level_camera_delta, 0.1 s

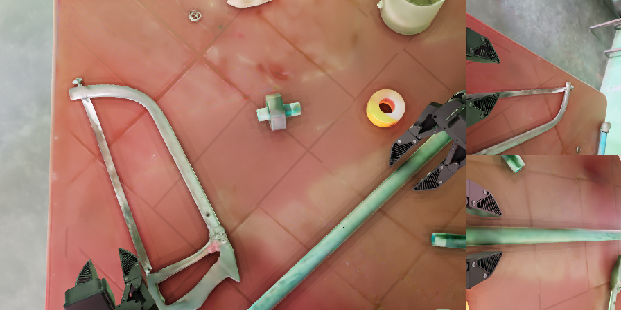R 273 950 219, -45 79 -41, -68 0 74, 48. L -172 857 63, -27 67 69, 93 0 36, 42. Camera 971, 0 97 25, 100 0 0

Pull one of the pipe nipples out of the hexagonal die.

R506470513498503502501 L500500500500500500501
